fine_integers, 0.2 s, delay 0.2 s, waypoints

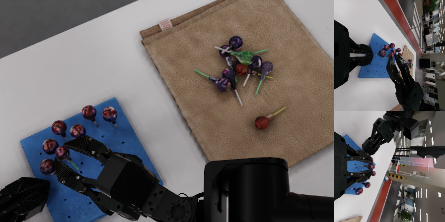R 502 86 97, 80 47 -36, 54 -83 12, 23. L 491 147 27, 28 -73 -62, -94 -34 -3, 0. Camera 236 38 745, 36 -19 -91, -46 -89 0
50158,8639,9650,-22884,-7832,-16216,2263,49122,14663,2693,20033,-14321,10002,0

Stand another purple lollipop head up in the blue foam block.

49597,8426,9148,-22958,-7887,-16215,0,48362,15315,1045,20412,-14256,9534,0
